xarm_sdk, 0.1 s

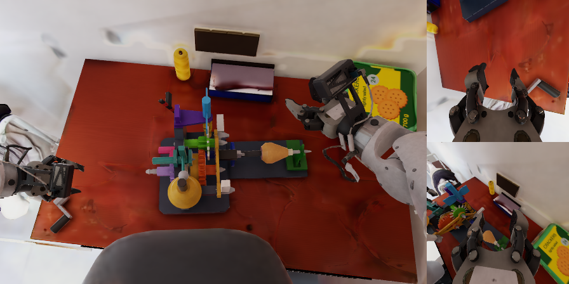R 491 -198 291, 73 58 -36, 62 -78 0, 58. L 374 313 81, 22 -60 -77, -92 13 -36, 48. Camera 167 -24 852, 37 0 -93, 0 -100 0
right.set_servo_cartesian([491.0, -198.2, 291.2, -179.9, -69.2, 38.2])
right.set_gripper_position(412)
left.set_servo_cartesian([374.4, 312.6, 80.9, -154.9, -31.7, -111.6])
left.set_gripper_position(335)

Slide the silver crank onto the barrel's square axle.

right.set_servo_cartesian([491.0, -198.1, 291.4, -179.7, -69.2, 38.1])
right.set_gripper_position(414)
left.set_servo_cartesian([363.6, 331.2, 76.7, -160.4, -30.9, -100.8])
left.set_gripper_position(341)
